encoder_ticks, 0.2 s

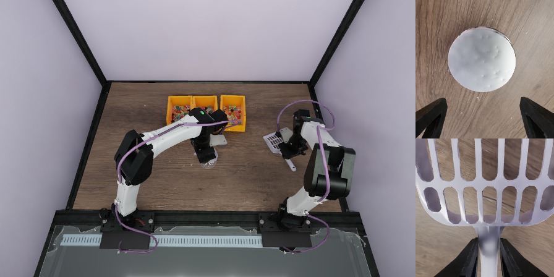R joints -10 92 58 -54 -1 -33, 269 -348 64, 2 1 -100, 39 -92 0, 21. L joints -50 116 98 -72 -2 20, 257 18 108, 2 2 -100, -93 -36 -3, 76. Camera -166 -5 953, 50 0 -86, 0 -100 0
1937,3100,2711,1431,2035,1671,21,1484,3363,3161,1232,2027,2276,76

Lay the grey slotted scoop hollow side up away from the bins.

1949,3088,2836,1244,1877,1728,0,1585,3256,3134,1239,2215,2244,50
